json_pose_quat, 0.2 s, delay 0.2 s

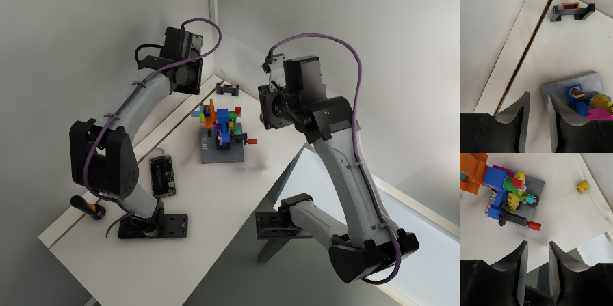R 221 -118 259, 66 32 -68, 37 -93 -7, 25. L 381 85 184, 65 -19 -74, -24 -97 4, 22. Camera -192 -8 837, 47 -2 -88, -2 -100 1
{"right": {"position": [0.221, -0.118, 0.259], "rotation": [0.108, -0.902, -0.159, -0.387], "gripper": 0.025}, "left": {"position": [0.381, 0.085, 0.184], "rotation": [0.061, 0.926, -0.105, 0.358], "gripper": 0.022}}

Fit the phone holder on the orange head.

{"right": {"position": [0.207, -0.160, 0.244], "rotation": [0.063, -0.952, -0.098, -0.284]}, "left": {"position": [0.440, 0.054, 0.150], "rotation": [0.044, 0.912, -0.112, 0.392], "gripper": 0.021}}
